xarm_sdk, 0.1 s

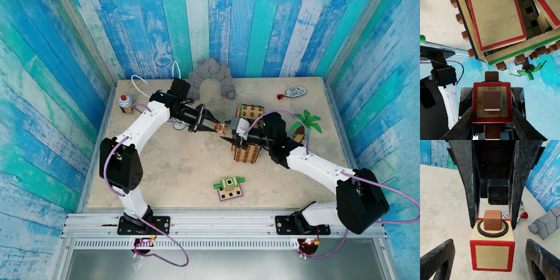R 296 -14 225, 38 89 -24, 90 -29 33, 56. L 310 22 228, -14 -87 -47, 89 -32 33, 31. Camera -152 25 943, 49 2 -87, 0 -100 -2
right.set_servo_cartesian([296.1, -13.6, 225.2, 125.7, -65.8, 123.8])
right.set_gripper_position(522)
left.set_servo_cartesian([309.8, 21.9, 227.6, 145.4, 54.9, 40.8])
left.set_gripper_position(288)

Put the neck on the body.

right.set_servo_cartesian([300.8, -11.2, 221.0, 127.6, -66.3, 120.6])
right.set_gripper_position(518)
left.set_servo_cartesian([310.0, 21.9, 227.5, 145.3, 54.8, 40.7])
left.set_gripper_position(0)
